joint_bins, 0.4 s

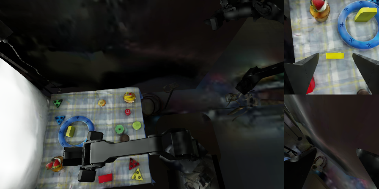R joints 0 70 74 -43 0 -1, 354 -251 277, 77 0 -64, 0 -100 1, 86. L joints 51 111 85 -39 5 9, 302 598 83, 33 28 -90, 65 -76 0, 73. Camera 110 460 817, 30 -29 -91, -69 -72 0

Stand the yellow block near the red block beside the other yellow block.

128 128 128 128 128 128 255 129 135 116 145 128 127 220
